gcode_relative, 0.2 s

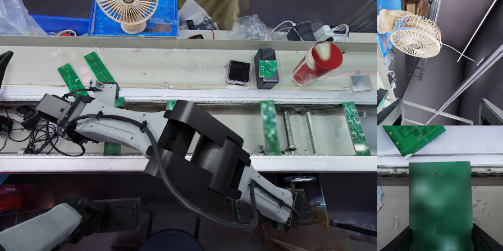R 285 208 128, 49 2 -87, -3 -100 -4, 47. L 334 354 390, 84 -53 -9, 24 22 95, 64. Camera 65 10 684, 30 -5 -95, -5 -100 3

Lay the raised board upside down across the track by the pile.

T1 G91 G1 X-0.5 Y0.0 Z-0.7 A-0.2 B-0.1 C0.0 S35.6
T2 G91 G1 X0.0 Y0.0 Z0.0 A0.0 B0.0 C0.0 S64.8
